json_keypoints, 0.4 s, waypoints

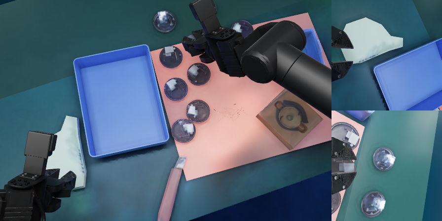R 615 -50 62, 51 33 -80, 55 -84 0, 23. L 237 249 141, 33 -6 -94, -17 -98 0, 25. Camera 148 18 1046, 26 0 -97, 1 -100 0
{"right": {"points": [554.1, -89.3, 157.4, 603.0, -31.7, 61.7, 626.6, -67.9, 61.7]}, "left": {"points": [196.6, 256.3, 254.2, 232.7, 226.9, 141.3, 240.5, 271.3, 141.2]}}

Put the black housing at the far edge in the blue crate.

{"right": {"points": [543.8, -47.1, 216.9, 598.4, 4.6, 122.8, 610.1, -11.6, 122.8]}, "left": {"points": [196.5, 256.3, 254.1, 232.4, 226.4, 141.2, 240.3, 271.6, 141.1]}}
